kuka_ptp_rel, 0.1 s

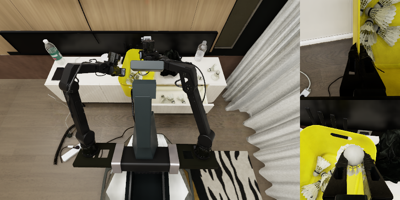R joints 56 117 -121 5 -54 -1, 515 -3 299, 90 5 -43, 7 -100 1, 21. L joints -29 91 -75 13 18 -8, 431 183 180, 56 -13 -82, -14 -99 5, 3. Camera -198 -29 950, 48 1 -88, 2 -100 0

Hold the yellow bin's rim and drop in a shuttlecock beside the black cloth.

R: PTP_REL {A1 0.35, A2 0.35, A3 -0.55, A4 0.10, A5 -0.38, A6 0.00}
R: GRIP(0.0)
L: GRIP(0.0)
